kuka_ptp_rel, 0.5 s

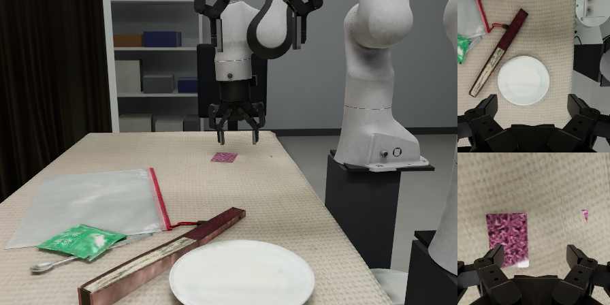R joints -3 -4 -2 -168 -1 160 55, 315 -278 48, -7 1 -100, -97 24 7, 76. L joints -1 -40 0 -154 0 111 46, 324 250 294, -4 0 -100, -100 2 4, 85. Camera 378 773 304, -4 -96 -26, -100 4 0

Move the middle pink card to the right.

R: PTP_REL {A1 -0.33, A2 6.08, A3 0.21, A4 2.42, A5 0.57, A6 6.32, A7 -0.71}
R: GRIP(75.5)
